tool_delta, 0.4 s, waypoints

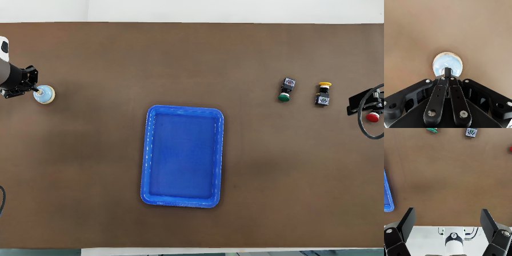R 395 531 95, -2 99 -11, 100 2 -1, 87. L -513 805 222, -1 100 -2, 72 2 70, 0. Camera 866, 1 99 11, 100 -1 0

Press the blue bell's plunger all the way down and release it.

L498498518499501501499
